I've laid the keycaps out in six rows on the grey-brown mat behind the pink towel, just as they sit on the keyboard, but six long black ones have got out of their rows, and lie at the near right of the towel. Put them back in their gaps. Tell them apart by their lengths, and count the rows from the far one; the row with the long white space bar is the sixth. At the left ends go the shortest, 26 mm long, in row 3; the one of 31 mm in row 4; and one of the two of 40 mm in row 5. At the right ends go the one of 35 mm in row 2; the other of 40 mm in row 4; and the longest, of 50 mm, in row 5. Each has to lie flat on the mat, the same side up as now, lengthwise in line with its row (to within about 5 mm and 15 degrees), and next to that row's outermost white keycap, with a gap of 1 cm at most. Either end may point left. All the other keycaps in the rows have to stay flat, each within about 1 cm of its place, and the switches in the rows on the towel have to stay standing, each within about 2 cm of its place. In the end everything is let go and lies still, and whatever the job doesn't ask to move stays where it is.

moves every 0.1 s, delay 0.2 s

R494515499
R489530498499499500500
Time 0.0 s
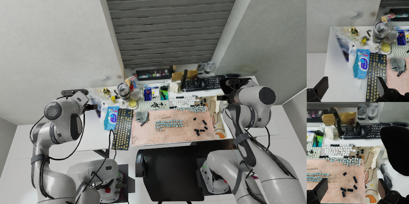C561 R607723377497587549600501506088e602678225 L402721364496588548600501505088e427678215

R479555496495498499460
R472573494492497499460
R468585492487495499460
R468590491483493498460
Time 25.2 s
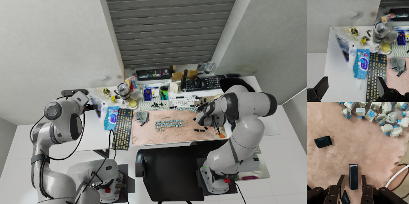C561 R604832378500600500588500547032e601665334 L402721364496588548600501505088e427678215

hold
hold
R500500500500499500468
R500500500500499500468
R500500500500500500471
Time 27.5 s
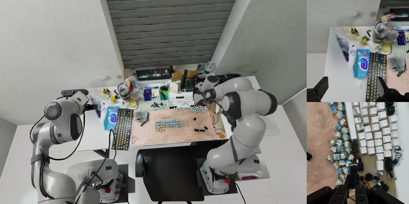C561 R597818417500600501510499599011e604667337 L402721364496588548600501505088e427678215

R499531512498495500490
R499524509
R500519508
R500515508
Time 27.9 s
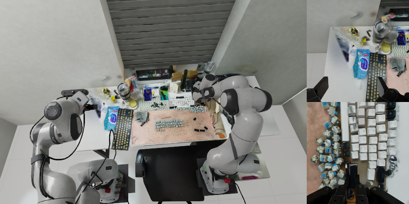C561 R596825423500600500500500600011e605673344 L402721364496588548600501505088e427678215

R500513507
R500512507
R500512506
R500512506
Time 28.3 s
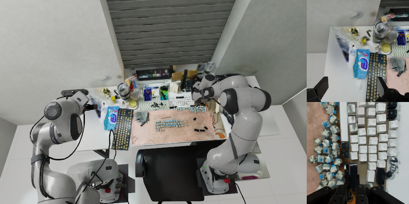C561 R596826423500600500499500600011e605674345 L402721364496588548600501505088e427678215

R500512505
R500509505
R500505504
R500501503
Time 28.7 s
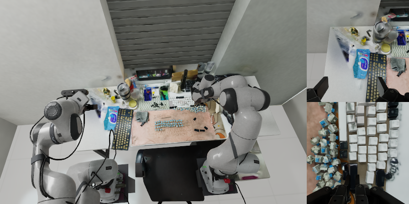C561 R596829424500600499498501600011e605676346 L402721364496588548600501505088e427678215

R499499501
R499498499
R499498498
R500498498
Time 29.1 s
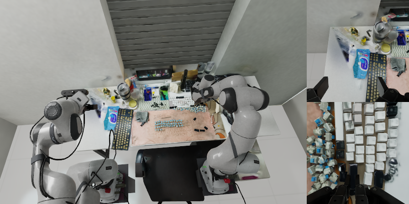C561 R596829425500600499498501600011e606677348 L402721364496588548600501505088e427678215

R500498498
R501498498
R501498498
R501498498
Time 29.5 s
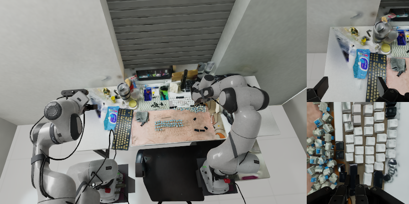C561 R596829425500600500498500600011e606677348 L402721364496588548600501505088e427678215

R500498498
R500498498
R500498498
R500498498
R500498497
R500499498
R500499498
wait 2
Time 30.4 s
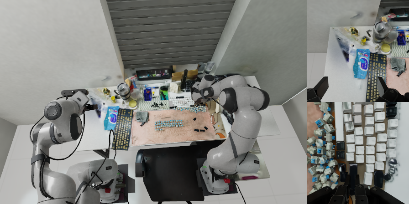C561 R596829425500600500498500600011e606677347 L402721364496588548600501505088e427678215

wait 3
R501502499
R501504498
R502505498
R502505497
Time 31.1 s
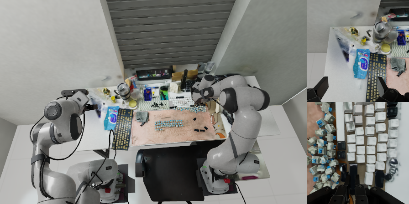C561 R596829424500600500498500600011e606677347 L402721364496588548600501505088e427678215

R502505498
R502505499
R503504500
R503504501
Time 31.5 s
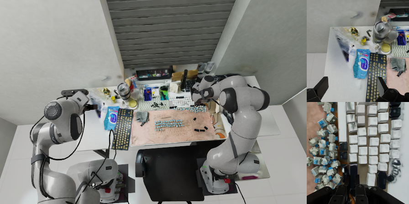C561 R596830423500600500498500600011e606677347 L402721364496588548600501505088e427678215

R503503501
R503503501
R503503501
R502503501
R501503501
R500503501
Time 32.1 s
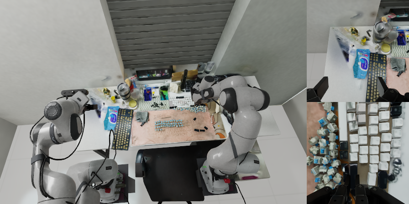C561 R596830423500600500498500600011e606677347 L402721364496588548600501505088e427678215

R499503501
R499502501
hold
hold
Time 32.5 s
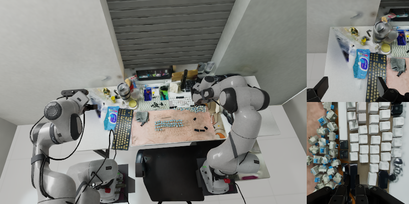C561 R596831423500600500499500600011e606677347 L402721364496588548600501505088e427678215

R500500502
R500500502
R500500502
R500500502
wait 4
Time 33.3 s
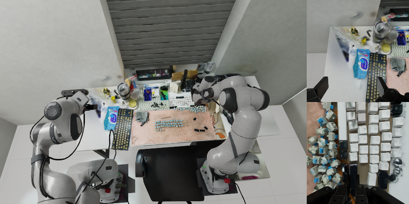C561 R596830423500600500499500600011e606677347 L402721364496588548600501505088e427678215

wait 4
R500499499500500500514
R500499499500500500507
R500499499500500500506
hold
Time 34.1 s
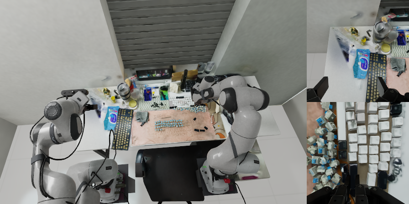C561 R596831423500600500499500600015e606677348 L402721364496588548600501505088e427678215

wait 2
R500489499
R500480499
R500472476500502500514
R500467453499503500514
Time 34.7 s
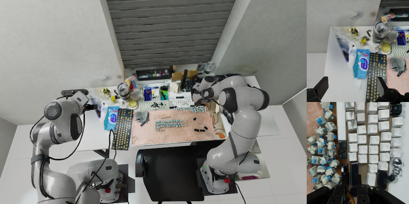C561 R597830424500600500499500600017e606676346 L402721364496588548600501505088e427678215

R499473424498505500512
R499479407499505500500
R498484398500506501500
R499488395501506501500
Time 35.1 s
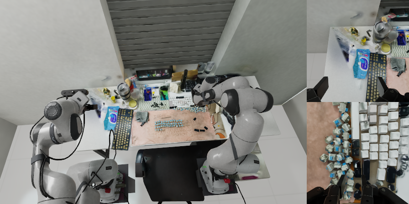C561 R597825411501600499501501600032e605670339 L402721364496588548600501505088e427678215

R501488396501506501500
R502488399502506500500
R504490411502506500500
R504492424502505500500
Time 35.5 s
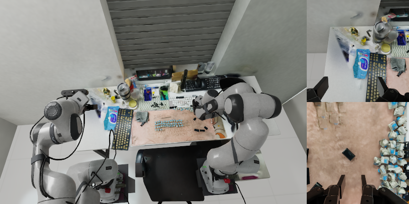C561 R595825386500600498504502600032e603662330 L402721364496588548600501505088e427678215

R503497446503504500500
R502502464503503500500
R501504481502502500500
R499505491
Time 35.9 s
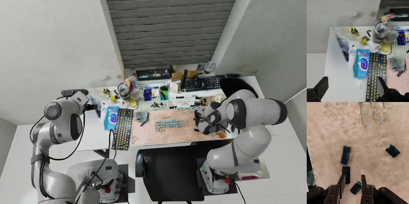C561 R596826365500600498508502600032e602658322 L402721364496588548600501505088e427678215

R498505497
R499506498
R499504499
R499503499
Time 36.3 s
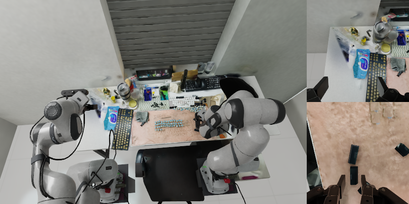C561 R596827362500600498509501600032e601658323 L402721364496588548600501505088e427678215

hold
hold
hold
hold
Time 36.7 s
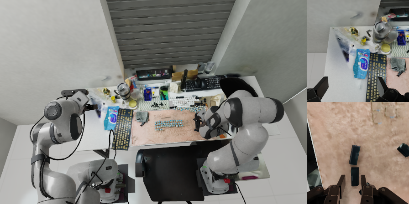C561 R596828361500600498509502600032e600659325 L402721364496588548600501505088e427678215

hold
hold
R500503500
R500506500501499500500
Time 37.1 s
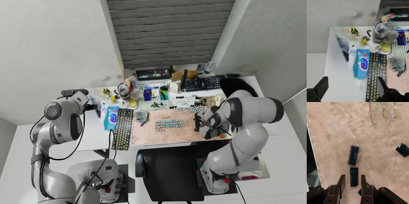C561 R596828362500600499509501600032e600659325 L402721364496588548600501505088e427678215

R500509500
R500512499
R499511499
R500509500
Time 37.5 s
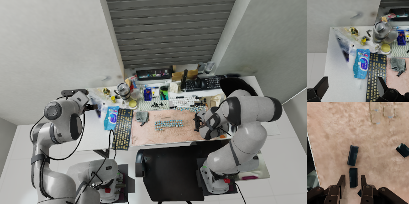C561 R596829362500600500509500600032e600660327 L402721364496588548600501505088e427678215

R500506502
R501504504
R501503504
R501502504
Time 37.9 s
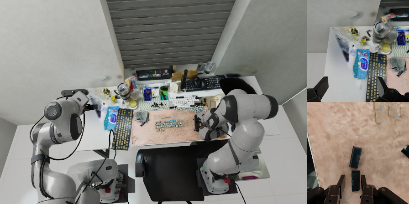C561 R595831361500600500509500600032e598662330 L402721364496588548600501505088e427678215

R501501503
R501501503
R501501503
hold
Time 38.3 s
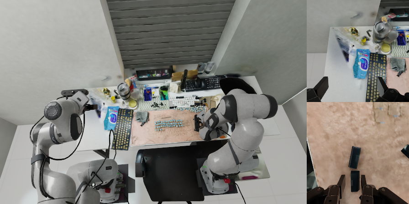C561 R595832361500600500509500600032e598662330 L402721364496588548600501505088e427678215

hold
hold
hold
hold
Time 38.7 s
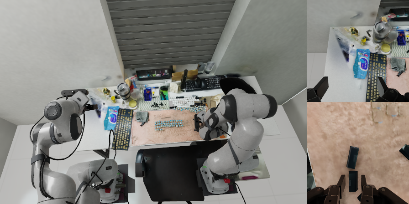C561 R596832362500600500509500600032e598663331 L402721364496588548600501505088e427678215

hold
R500499499499500500468
R500499499499500500468
R500499499499500500471
R500499499499500500481
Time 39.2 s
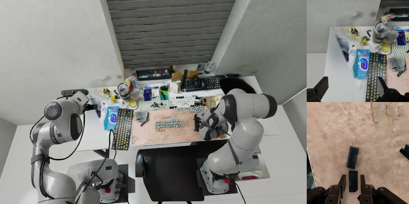C561 R596832362500600500509500600024e598663331 L402721364496588548600501505088e427678215

R500499499499500500488
R500499499500500500488
R500490499500500500488
R500481499
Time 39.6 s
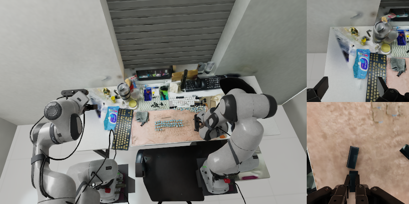C561 R596832362500600500509500600012e599662330 L402721364496588548600501505088e427678215

R499469517500499500490
R499460535501498500490
R501465559502497499490
R503475575502496499490
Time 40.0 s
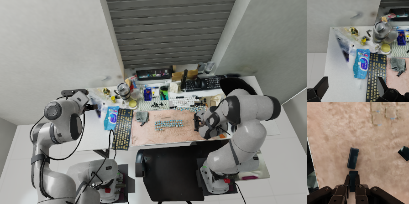C561 R594829363499600498508502600012e600661327 L402721364496588548600501505088e427678215

R500488582501496499490
R496499584500495501490
R493506586499495501490
R493512586499495502490
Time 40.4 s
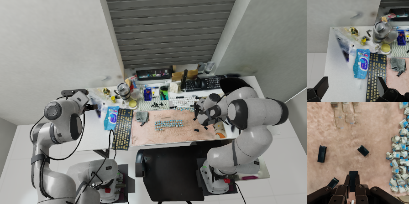C561 R596819387502600501506499600012e604659324 L402721364496588548600501505088e427678215

R493514587498496502490
R493516587498496502490
R494520576498496502490
R494524564499496502490
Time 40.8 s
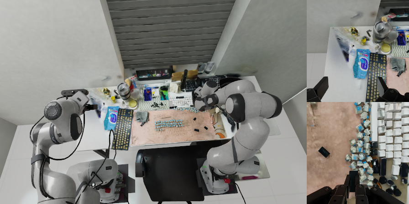C561 R595818409502600501503499600012e605664333 L402721364496588548600501505088e427678215

R494529543499497501490
R495531527
R495528514
R497524507
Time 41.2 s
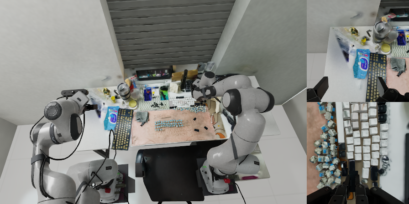C561 R595821426500600500501500600012e607673343 L402721364496588548600501505088e427678215

R500519505
R501515504
R502512503
R502510503
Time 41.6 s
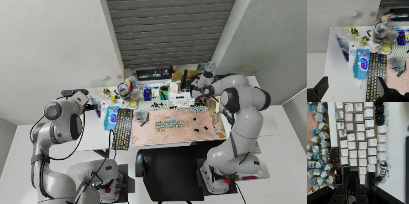C561 R593826428499600499501501600012e607677347 L402721364496588548600501505088e427678215

R502509502
R502509502
R503509502
R502509502
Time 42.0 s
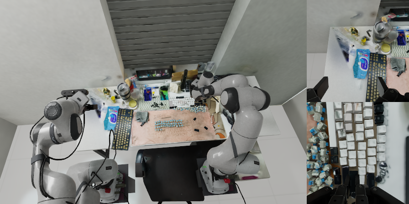C561 R593827429499600499501501600012e607678348 L402721364496588548600501505088e427678215

R501507502
R500504502
R500501502
hold
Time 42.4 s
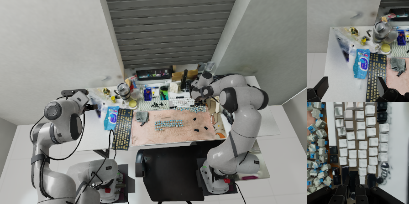C561 R594829428501600499499501600012e606679349 L402721364496588548600501505088e427678215

R501498501
hold
hold
hold
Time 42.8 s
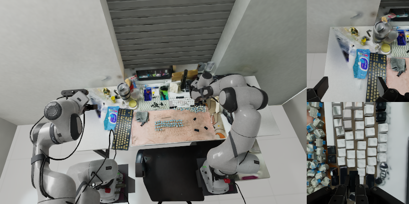C561 R594829429501600500499500600012e606679349 L402721364496588548600501505088e427678215

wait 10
R499499499
R499499499
R499501497
R499503495
R499505494
R499506494
R499506495
R499506496
R499505497
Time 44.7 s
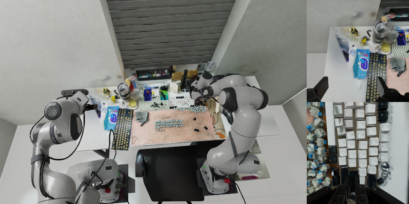C561 R594830428500600499499501600012e606679349 L402721364496588548600501505088e427678215

R500505498
R500504498
R500504499
R500504499
R500504499
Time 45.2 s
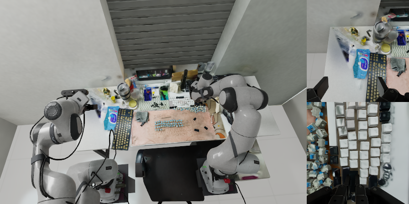C561 R594830428500600499499501600012e606679349 L402721364496588548600501505088e427678215

R500503500
R500502501
R500502501
hold
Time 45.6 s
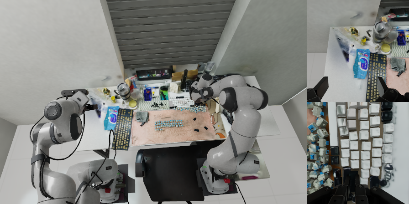C561 R594831427500600500498500600012e606679349 L402721364496588548600501505088e427678215

hold
hold
hold
hold
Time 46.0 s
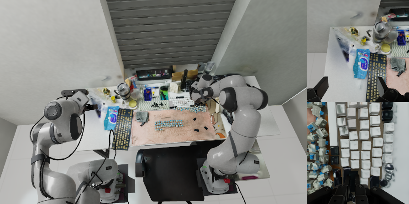C561 R594831427500600500499500600012e606679349 L402721364496588548600501505088e427678215

hold
hold
R500500502
R500500503
R500500503
R500500503
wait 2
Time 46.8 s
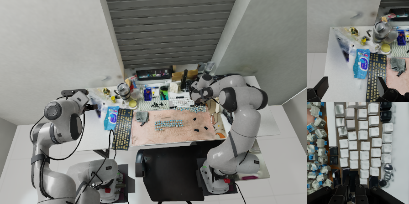C561 R594831428500600500499500600012e606680349 L402721364496588548600501505088e427678215

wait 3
R500499498
R500499496
R500499496
R501499496
R501499496
R501499496
R501499496
R500499496
R500499496
R500499497
R500499497
R500499497
R500499498
R500498499
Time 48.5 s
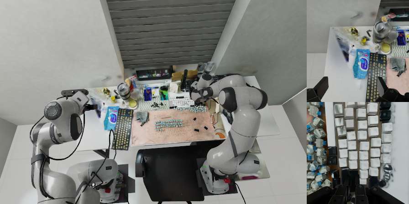C561 R594831428500600500499500600011e606680350 L402721364496588548600501505088e427678215

R500498499
R500498500
R500498500
R500498500
R500498500
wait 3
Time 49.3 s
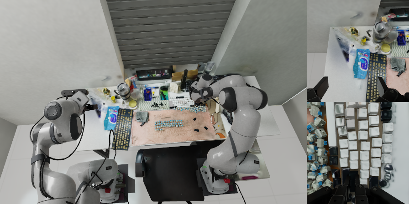C561 R594831428501600500499500600011e606680350 L402721364496588548600501505088e427678215

hold
hold
R500500500500500501514
R500500500500500501506
R500500500500500501506
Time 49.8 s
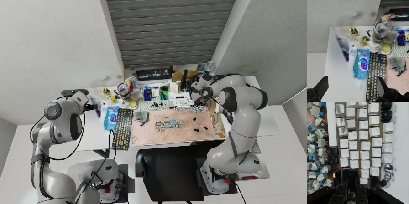C561 R594831427501600500499500600011e606679349 L402721364496588548600501505088e427678215

hold
hold
hold
R499490500
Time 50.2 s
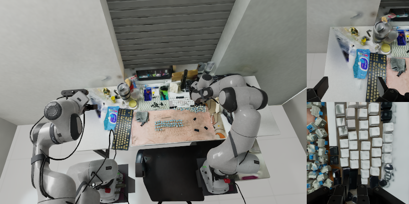C561 R594831427501600500499500600017e606679349 L402721364496588548600501505088e427678215

R499481500
R503473478500509500514
R507469456499519500514
R512475431499527500511
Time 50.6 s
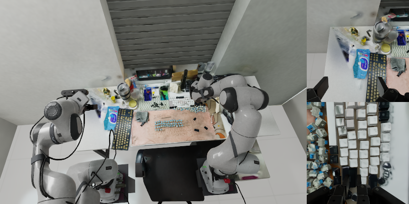C561 R594829428500600500500500600018e607678348 L402721364496588548600501505088e427678215

R515482416500531500500
R518489409501532500500
R519493407502532499500
R518493408502532499500
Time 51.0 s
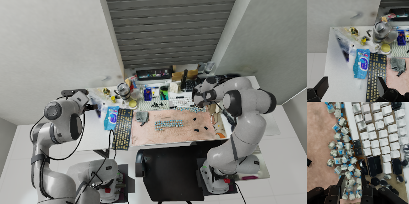C561 R597823410500600498524502597031e606668338 L402721364496588548600501505088e427678215

R517492411503532499500
R514493423503529499500
R512495436503526499500
R507500458504519499500
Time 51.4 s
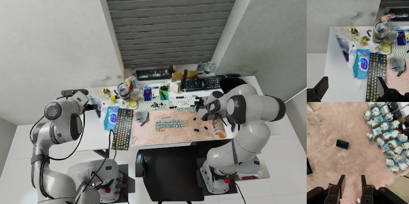C561 R602824382500600497553503585031e605661327 L402721364496588548600501505088e427678215

R504505476504513500500
R501507492503507500500
R500508502503504500500
R500508508502503499500
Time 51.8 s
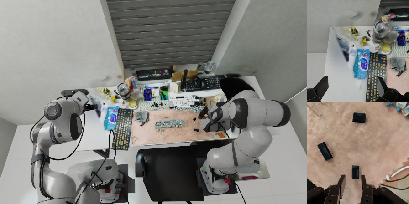C561 R604825365500600497567502574031e604658322 L402721364496588548600501505088e427678215

R500509510
R499507510
R499506511
R500504512
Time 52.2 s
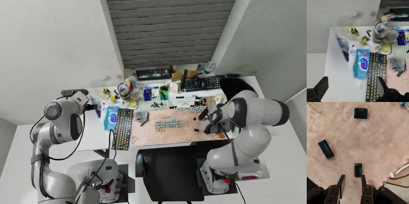C561 R605826364500600498569502573031e604658323 L402721364496588548600501505088e427678215

R501504513
R501503513
R501503513
R500503511
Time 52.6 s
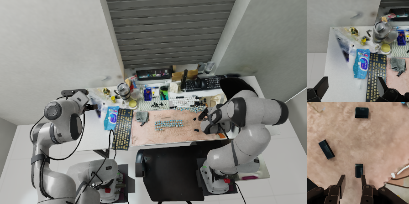C561 R604827364500600498569501572031e604659324 L402721364496588548600501505088e427678215

R500503508
R500503505
R500502502
hold
